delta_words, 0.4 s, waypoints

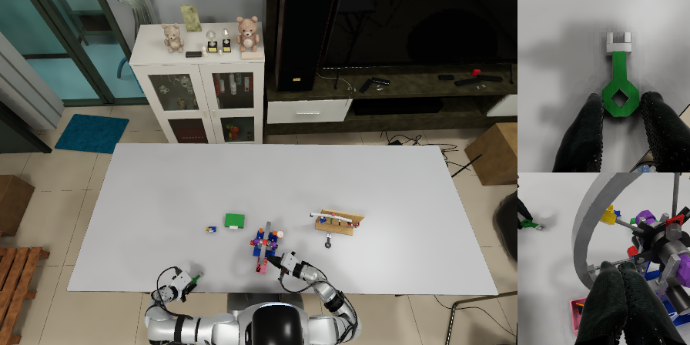R 47 1039 208, -86 28 42, 44 0 90, 0. L -271 1157 137, 46 77 44, 69 0 -72, 25. Camera 1169, 0 87 49, 100 0 0

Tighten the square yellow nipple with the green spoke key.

R right 0 L right 41 up 45 away 12 tipaway 11 cw 4 close 25
